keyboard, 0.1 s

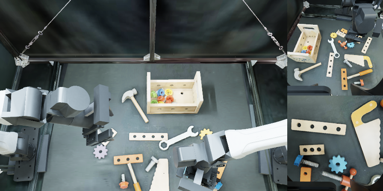R 171 855 137, -8 97 -22, -93 1 37, 68. L -111 671 214, 74 67 7, 9 1 -100, 73. Camera 920, -1 90 43, 100 2 0

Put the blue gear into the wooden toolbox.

R> f1 s1
